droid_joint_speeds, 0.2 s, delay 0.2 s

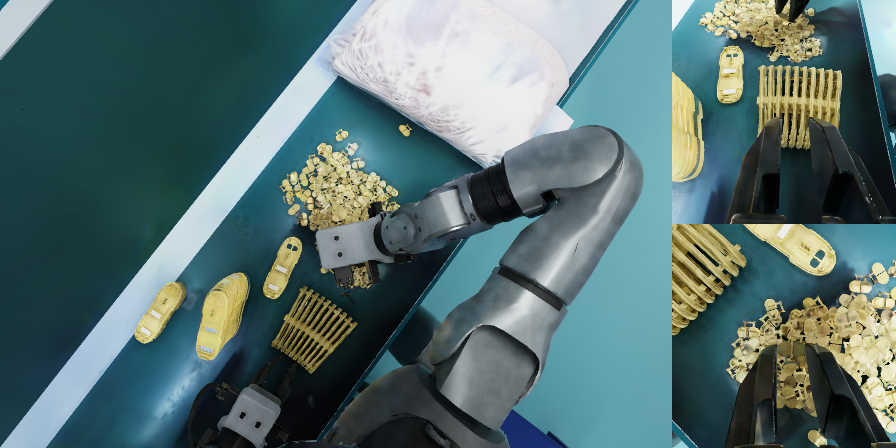R joints -21 -93 49 -44 63 26 -3, 154 -159 47, 29 37 -88, 76 -65 -2, 18. L joints 11 28 -11 -46 11 28 -69, 125 19 73, 10 -85 -51, -99 -11 0, 17. Camera 136 -108 759, 8 -10 -99, -78 -63 0

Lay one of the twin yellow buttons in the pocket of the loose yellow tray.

[-0.48, 0.35, 0.10, 0.33, -0.70, 0.12, 0.93, 0.84, 0.00, 0.00, 0.00, 0.00, 0.00, 0.00, 0.00, 0.79]
